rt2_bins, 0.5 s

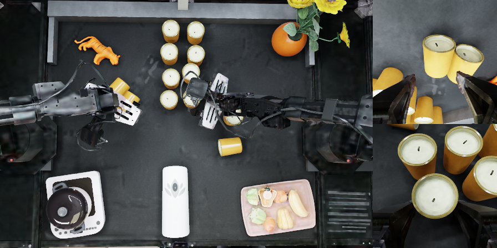R 122 -36 26, 17 59 -79, 96 -29 0, 49. L 103 163 84, 13 -12 -98, 47 88 -4, 54. Camera -9 6 856, 7 -3 -100, 0 -100 3

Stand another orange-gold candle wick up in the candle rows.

0 126 128 128 128 128 129 228 127 128 128 130 128 125 0
